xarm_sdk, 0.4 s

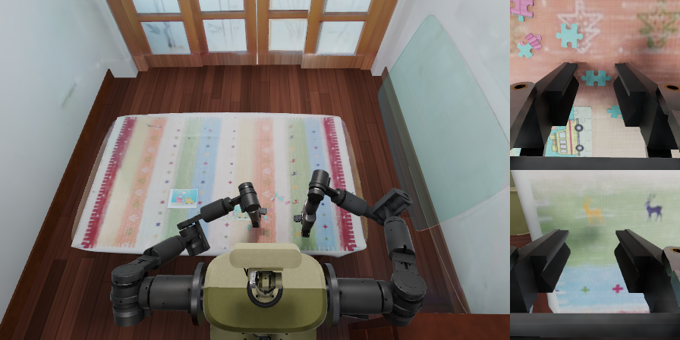R 330 -182 88, 0 0 -100, 100 -6 0, 40. L 389 27 26, 0 -13 -99, -100 3 0, 32. Camera -114 6 1331, 52 3 -86, 2 -100 -2
right.set_servo_cartesian([330.1, -181.6, 88.0, -180.0, 0.0, 86.8])
right.set_gripper_position(443)
left.set_servo_cartesian([389.2, 27.1, 26.3, -179.9, -7.4, -91.5])
left.set_gripper_position(351)

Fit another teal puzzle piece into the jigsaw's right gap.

right.set_servo_cartesian([330.3, -181.8, 88.0, -180.0, 0.0, 86.8])
right.set_gripper_position(464)
left.set_servo_cartesian([389.7, 23.6, 18.7, -180.0, -7.5, -91.6])
left.set_gripper_position(248)
